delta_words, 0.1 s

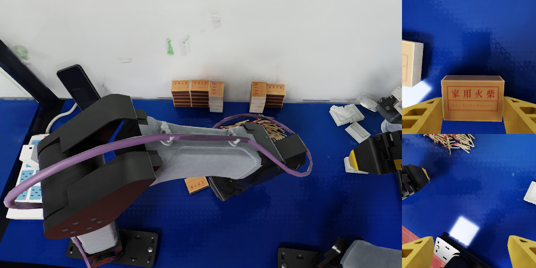R 277 462 173, -47 86 17, 88 45 18, 64. L 29 601 184, -16 97 19, 84 3 55, 49. Camera 619, -6 89 46, 100 7 0

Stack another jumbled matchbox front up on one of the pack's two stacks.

R right 0 open 1 L left 3 up 18 away 1 cw 1 close 11
